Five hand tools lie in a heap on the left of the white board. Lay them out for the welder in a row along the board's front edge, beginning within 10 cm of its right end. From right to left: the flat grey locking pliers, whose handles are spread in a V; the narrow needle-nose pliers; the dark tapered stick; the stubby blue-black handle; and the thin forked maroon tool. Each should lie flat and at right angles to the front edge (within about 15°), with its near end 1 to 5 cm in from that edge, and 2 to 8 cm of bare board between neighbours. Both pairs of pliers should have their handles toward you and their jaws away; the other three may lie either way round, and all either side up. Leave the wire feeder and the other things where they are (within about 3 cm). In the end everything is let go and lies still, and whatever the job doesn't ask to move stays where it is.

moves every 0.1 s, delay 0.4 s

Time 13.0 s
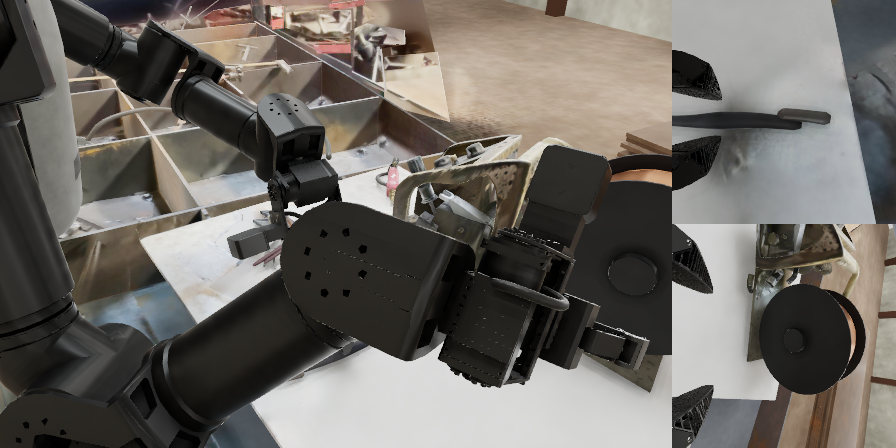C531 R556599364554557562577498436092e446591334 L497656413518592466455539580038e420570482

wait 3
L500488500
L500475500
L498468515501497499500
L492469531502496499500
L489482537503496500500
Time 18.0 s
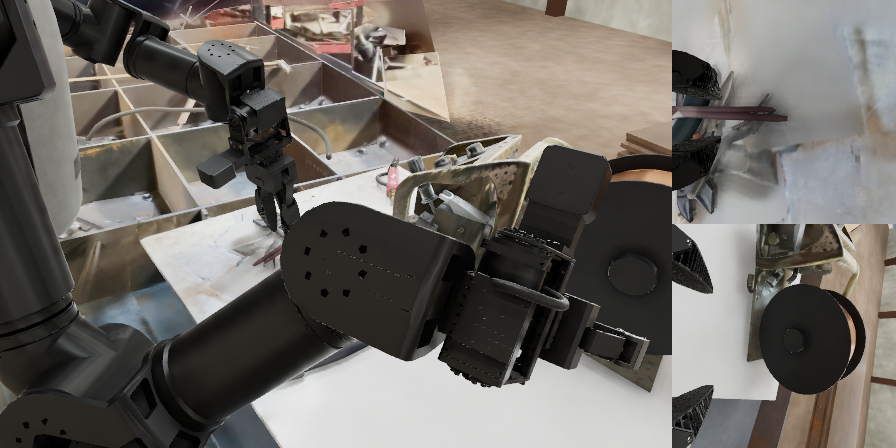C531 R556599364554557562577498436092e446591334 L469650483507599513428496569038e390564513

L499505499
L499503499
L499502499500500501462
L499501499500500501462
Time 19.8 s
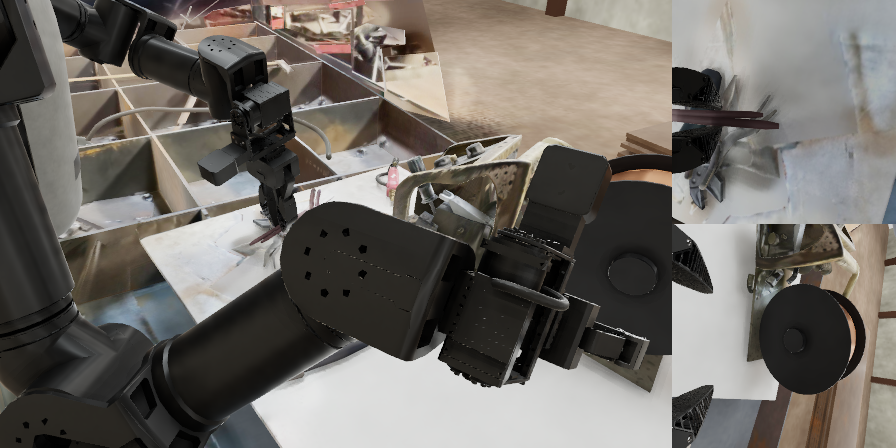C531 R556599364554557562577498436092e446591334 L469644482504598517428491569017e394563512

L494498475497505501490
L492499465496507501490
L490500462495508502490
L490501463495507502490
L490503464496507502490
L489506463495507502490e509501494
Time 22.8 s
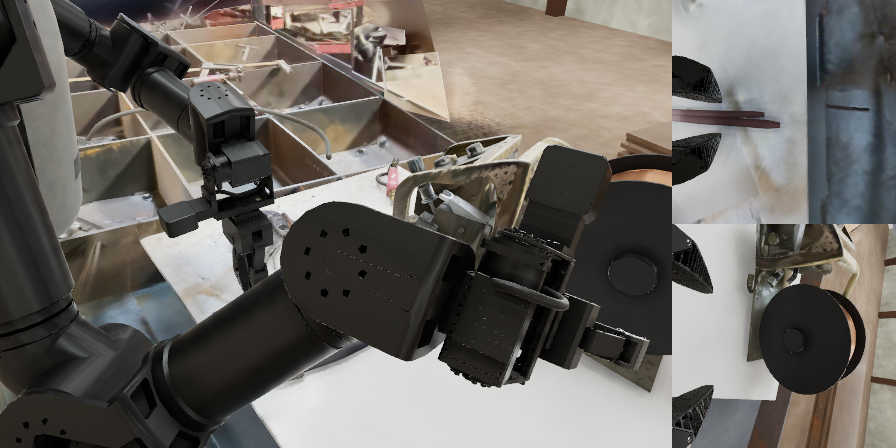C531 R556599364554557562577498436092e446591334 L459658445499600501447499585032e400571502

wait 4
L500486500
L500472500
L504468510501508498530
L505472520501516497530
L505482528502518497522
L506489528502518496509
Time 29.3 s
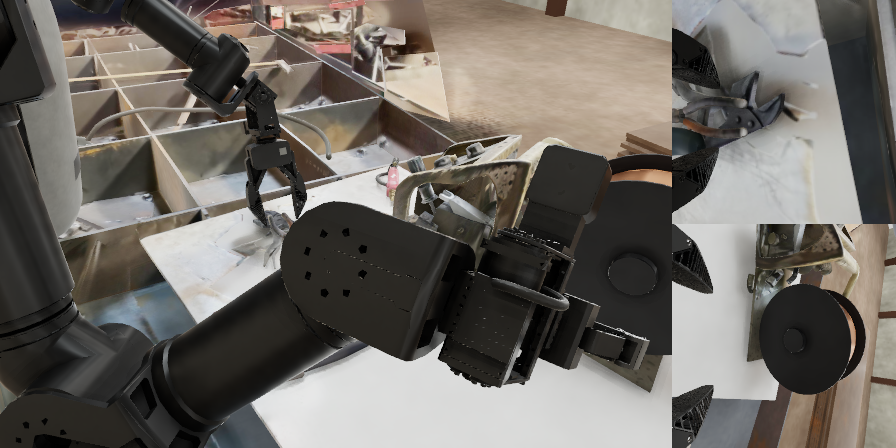C531 R556599364554557562577498436092e446591334 L467657506516595474593495537059e389541524

L500500499499500500460
L500493499
L500485499
L501473500
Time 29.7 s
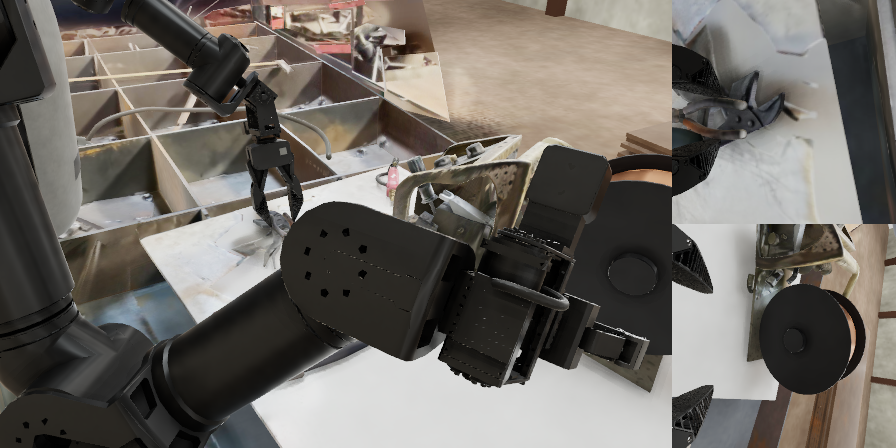C531 R556599364554557562577498436092e446591334 L468657506516595474593495537044e389541524

L502467500
L503478500
L502491499
L500498499
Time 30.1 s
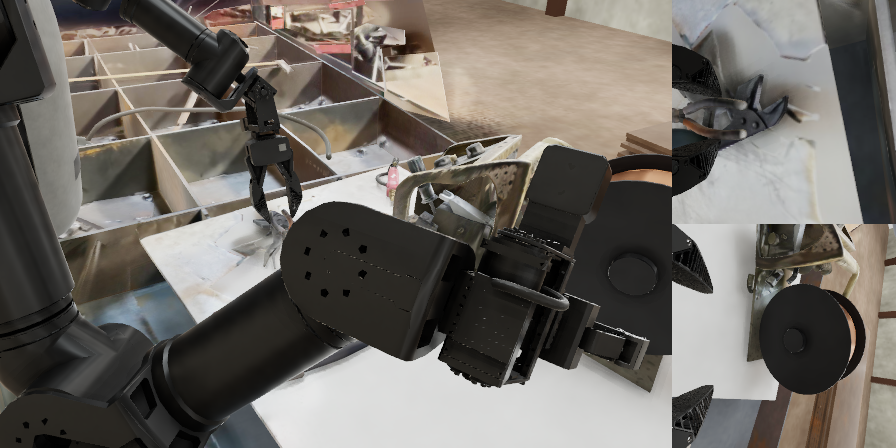C531 R556599364554557562577498436092e446591334 L467653505515595473593496537044e388540525

hold
L501498500
L501498500
L501498500
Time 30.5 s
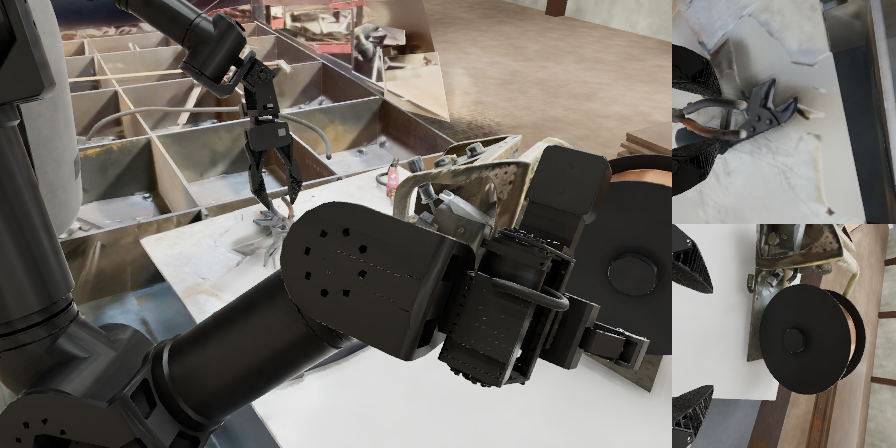C531 R556599364554557562577498436092e446591334 L467647505516595473593495537044e386536526

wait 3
L507499488500496500490
L512499477501492500490
L517498466500492499490
L517498464500491500490
L515498466500491500490
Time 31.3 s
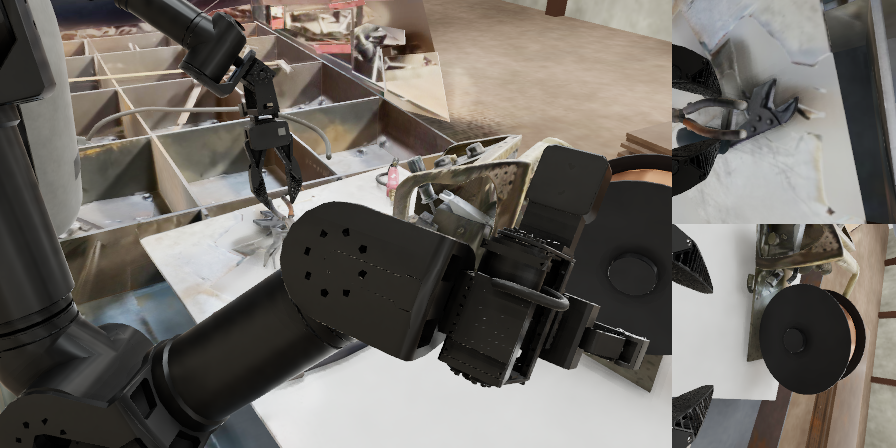C531 R556599364554557562577498436092e446591334 L467646505516595474592495539044e386536526

L516498465499492500490
L517499466500491500490
L517499466500491500490
L517499464499491500490
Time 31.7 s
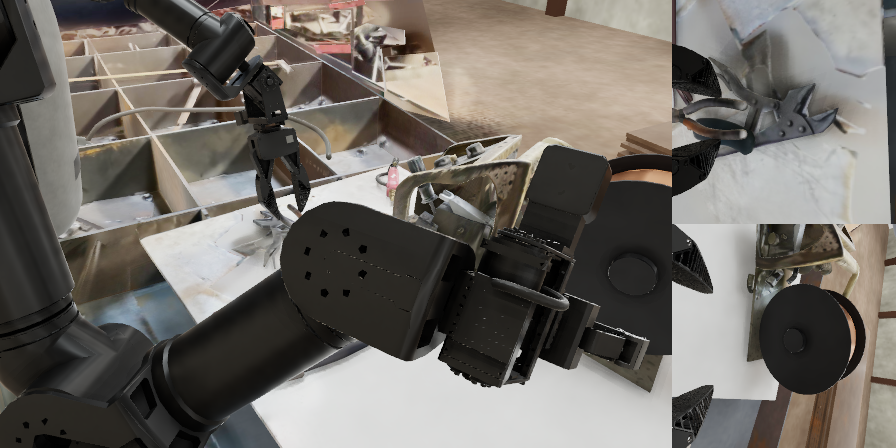C531 R556599364554557562577498436092e446591334 L473646494520595477585495552044e392537524

L517501466500490500490e520519483
L517501467500491500490e519520482
L517501465499491500490
L517501466499490500490
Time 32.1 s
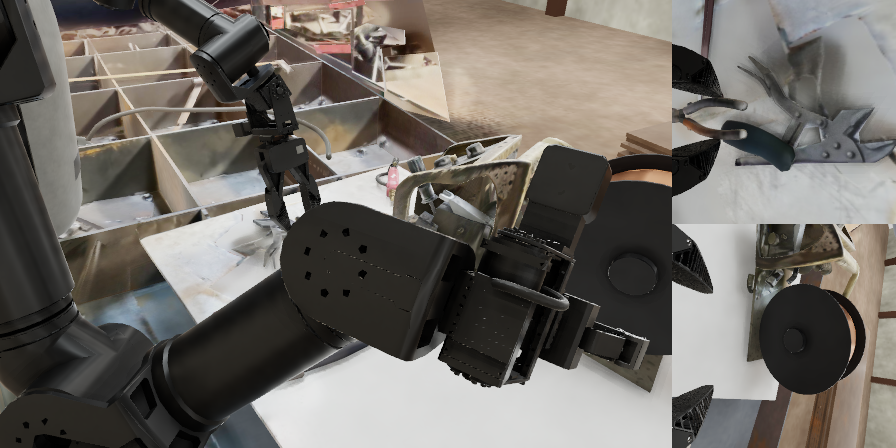C531 R556599364554557562577498436092e446591334 L480645481522595480577496564044e401540519

L516502467499490500490
L516502467499490500490
L517503465499490500490
L516503466499490500490
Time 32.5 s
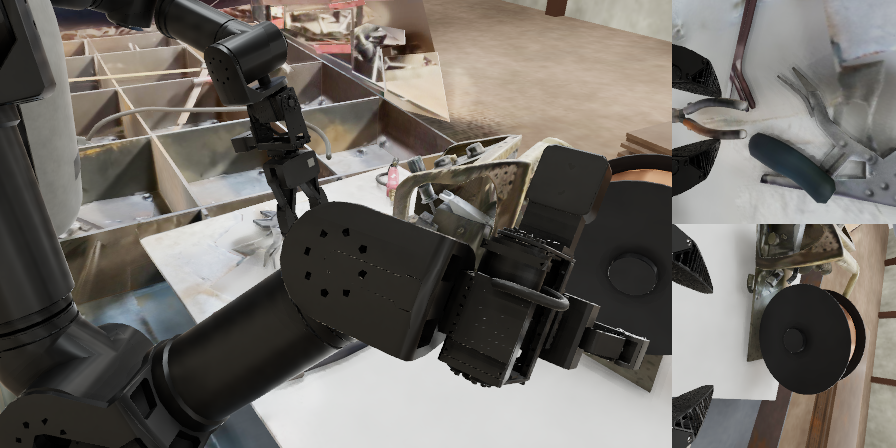C531 R556599364554557562577498436092e446591334 L486646468524596484567495574044e409547512

L515508468499490501490
L513512472499491501490
L510513475499493500490
L507510481499495500490
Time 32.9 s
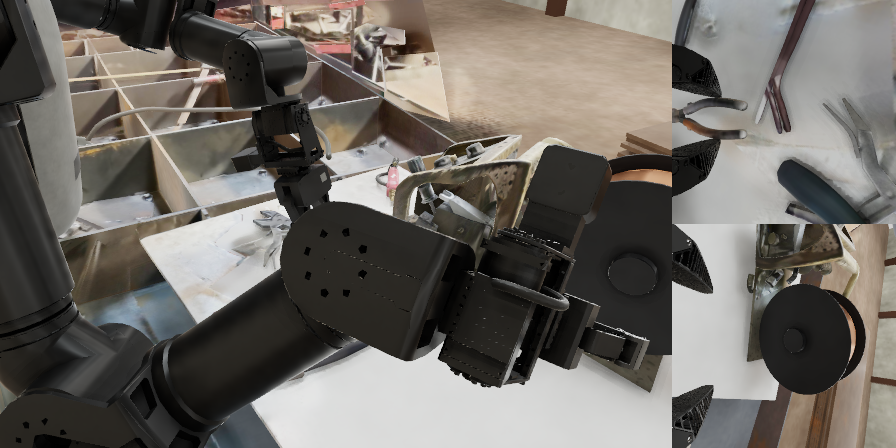C531 R556599364554557562577498436092e446591334 L492646456527596488555495584044e416555502

L503511489
L502512496
L500513499
L499512498
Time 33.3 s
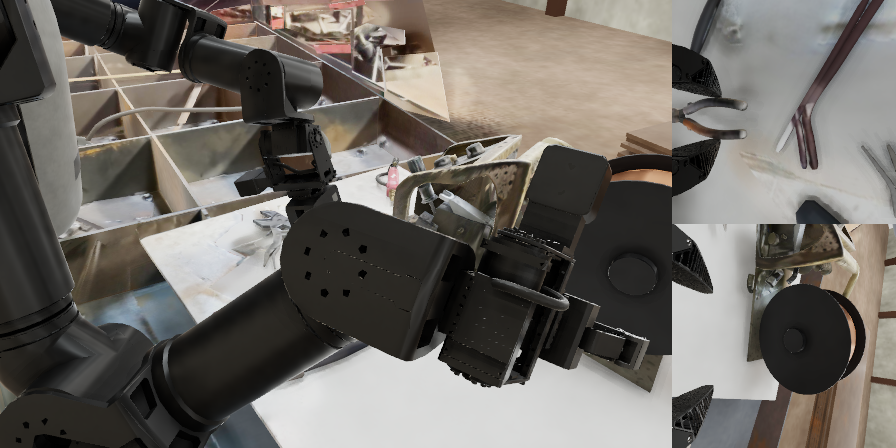C531 R556599364554557562577498436092e446591334 L497650446528596490545496589044e421560492

L499509498
L499508499e502498498
L500508499e503498498
L500505500
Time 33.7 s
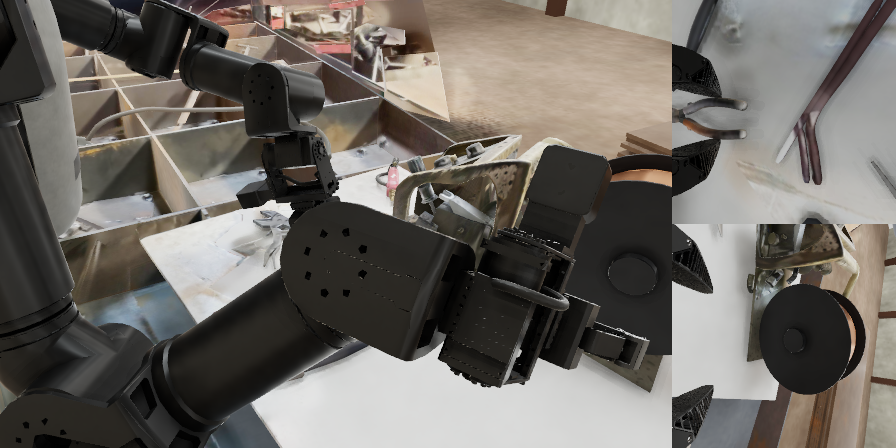C531 R556599364554557562577498436092e446591334 L498654444528596490543497590044e421562489

L500504500
L501505499
L500505499
L499503499500499500518
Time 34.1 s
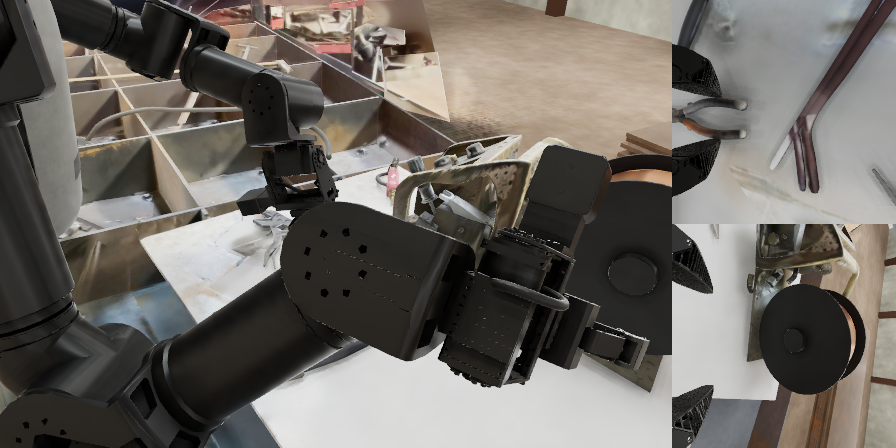C531 R556599364554557562577498436092e446591334 L498657444527596490543497590044e422562489

L499502499500499500518
L500501498500500500516
L500501499500500500508
hold
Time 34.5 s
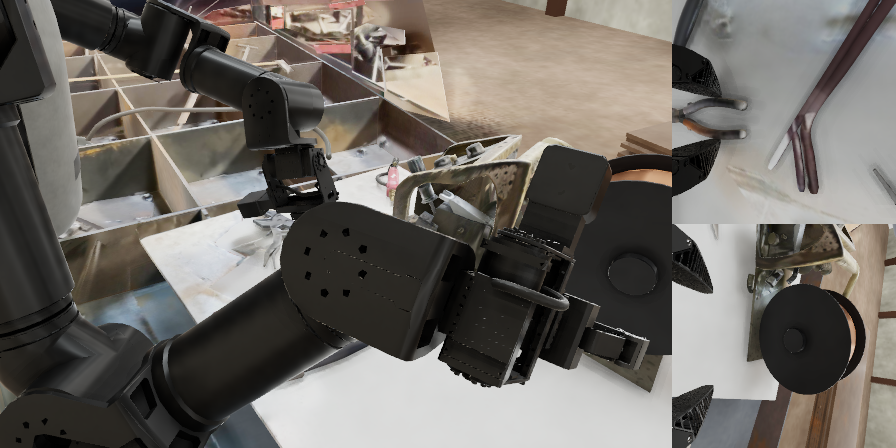C531 R556599364554557562577498436092e446591334 L498658444528596490543497590045e422562489

hold
hold
hold
hold
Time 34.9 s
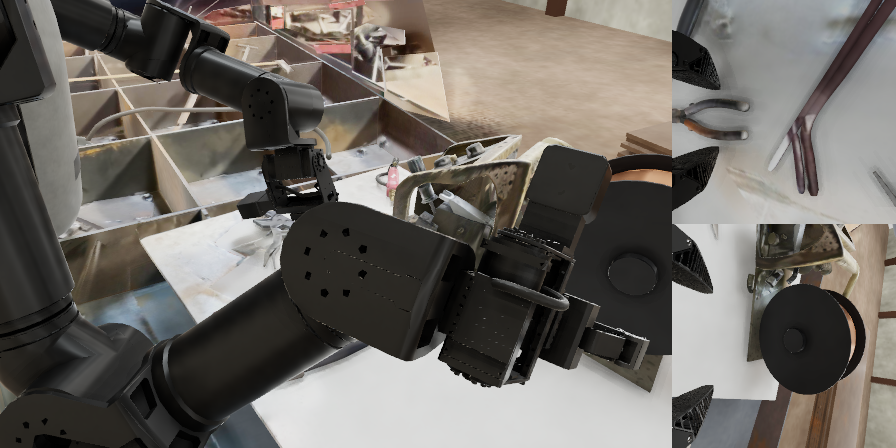C531 R556599364554557562577498436092e446591334 L498658444528596490543497590061e422562488

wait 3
R496505506498496501460 L500494500
R492509513496491503460 L500488500
R488515520494486505460 L500479500
R486518524492484505467 L501474502
R484520526492483504482 L500475508501503501493
R484519526492482504491e511488482 L498478515502506503493
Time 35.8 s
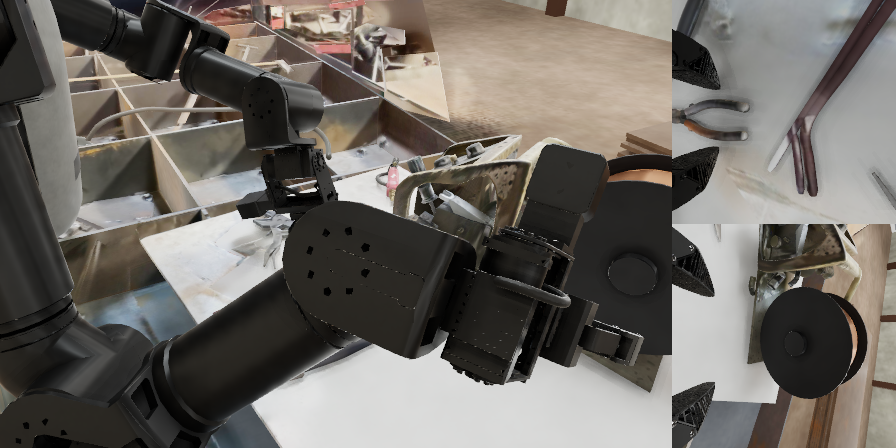C531 R555600365551559563579497439078e446590333 L498658443528596490543497590061e422562489

R484520525491482504500e514486482 L496484520502507504494
R485520524490483503500 L495490521502508504500
R484520526491483503500 L494495522503508504500
R485519526490482502500 L494496522504507504500
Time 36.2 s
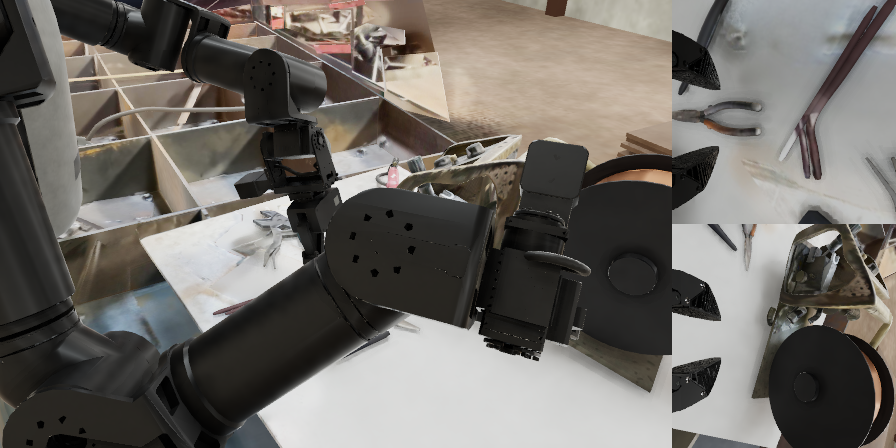C531 R549608375531568566591498459039e450587329 L497649445525596490545497589058e422558491

R485519525490482501500e519485494 L493497522504507504500e505477508
R485518525491483501500e519485495 L493497522503508504500e504476508
R484519523490483500500 L494498525504508503500
R484519525490482499500 L494499523504507503500
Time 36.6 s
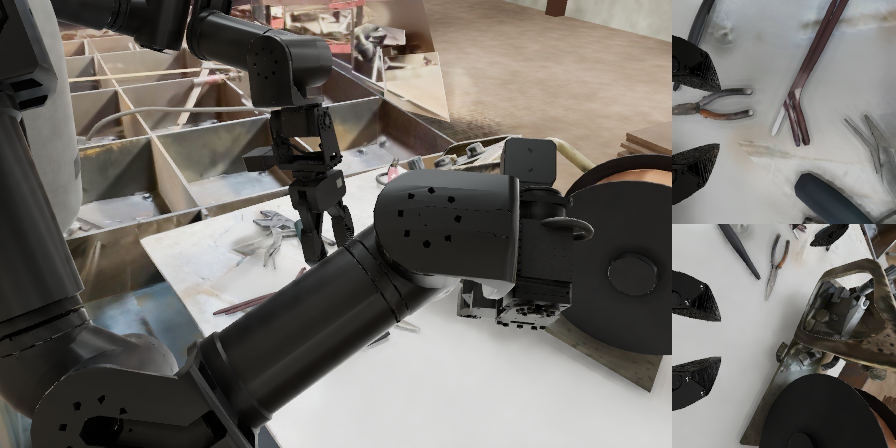C531 R543616385512577562599498484038e456582325 L495645452519598490555498583055e424551494

R485519525490482499500 L493499521504507504500
R485519525490483499500 L494498521504508504500
R485518526491483498500e518489512 L494498521504508503500
R484518527491482497500e518489513 L493499521504508503500
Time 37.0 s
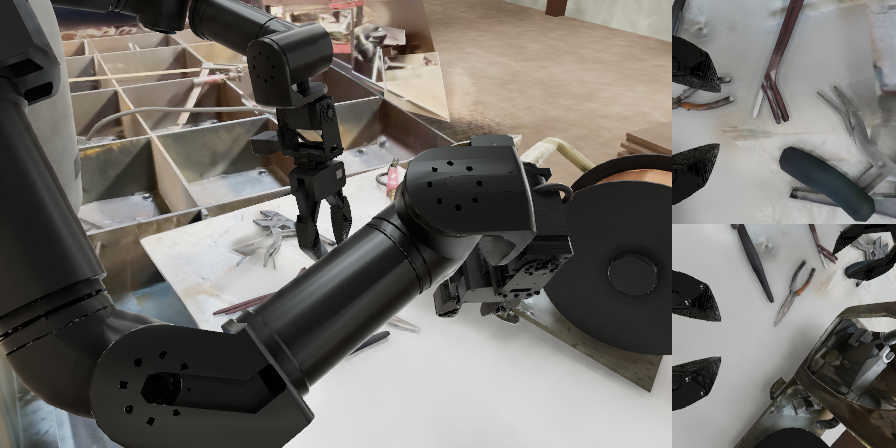C531 R536623396497585552600498509038e463578325 L492645460512599492564498577055e426543497

R486518523490482496500 L493499522504507504500
R485519525491482496500 L493499522504507504500
R484519527492483496500 L494499521504507503500
R485518526492483496500 L493499521504508503500
